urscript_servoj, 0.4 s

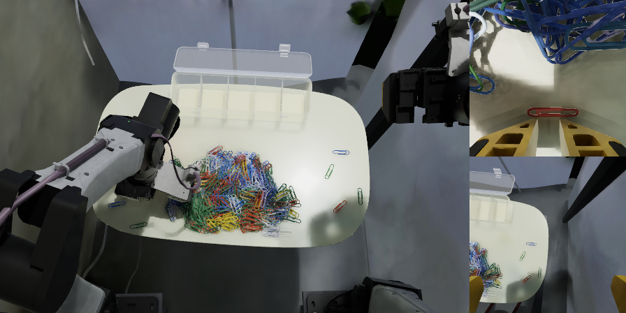R joints -12 76 99 -84 -5 -12, 275 -269 326, 49 0 -87, 3 -100 2, 94. L joints -21 97 48 -43 -10 82, 247 174 9, 3 19 -98, -98 21 1, 14. Camera 9 -5 878, 31 0 -95, -1 -100 0
servoj([-0.2013, 1.3309, 1.7240, -1.4592, -0.0945, -0.2078]) # right
rq_move(0) # right
servoj([-0.3590, 1.6912, 0.8411, -0.7550, -0.1811, 1.4324]) # left
rq_move(217) # left

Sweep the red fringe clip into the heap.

servoj([-0.4767, 1.7419, 0.8832, -0.7860, -0.1076, 1.3058]) # left
rq_move(218) # left
